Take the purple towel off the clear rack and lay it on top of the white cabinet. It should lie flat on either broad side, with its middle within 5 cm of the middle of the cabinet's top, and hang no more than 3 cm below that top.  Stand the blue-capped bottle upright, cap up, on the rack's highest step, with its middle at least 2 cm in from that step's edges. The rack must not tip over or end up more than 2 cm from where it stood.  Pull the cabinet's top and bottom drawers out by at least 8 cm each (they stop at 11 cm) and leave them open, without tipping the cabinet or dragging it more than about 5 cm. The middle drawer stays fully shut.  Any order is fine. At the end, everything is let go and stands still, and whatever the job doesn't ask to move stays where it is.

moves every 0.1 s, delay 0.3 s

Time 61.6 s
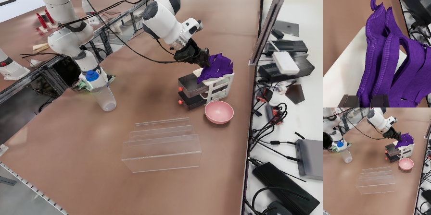C549 R542608404562577518571455446010e404505434

R511503492502502497490
R511500492502502497490
R511498492502502496490
R512496492502502496490
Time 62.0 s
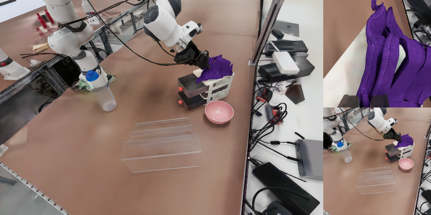C549 R542611405561577518572456446010e406506433

R511496492501502496490
R511496491501502497490
R510497492501502497490
R508499495
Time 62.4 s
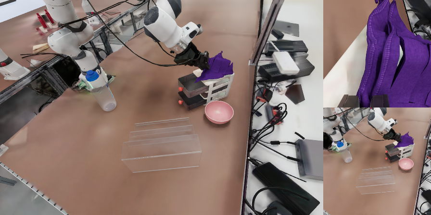C549 R543611404562576518571455446010e406506433

R505500497
R502500500
hold
hold
